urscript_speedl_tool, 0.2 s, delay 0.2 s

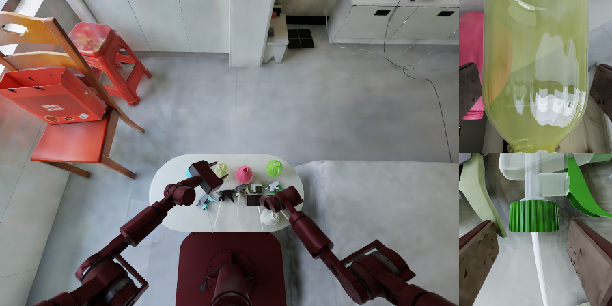R 128 944 115, -7 97 22, 100 7 4, 44. L -48 862 231, 57 68 47, -64 1 76, 74. Base. Head 0 70. Camera 977, 0 94 35, 100 0 0

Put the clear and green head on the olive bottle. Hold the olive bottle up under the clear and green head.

speedl(in_tool([0.000, 0.001, 0.028, 0.00, 0.00, 0.00]), a=5) # right
rq_move(130) # right
speedl(in_tool([-0.001, 0.001, 0.037, 0.00, 0.00, 0.00]), a=5) # left
rq_move(19) # left
set_base([0.000, 0.000, 0.00])
set_head([0.00, 0.00])
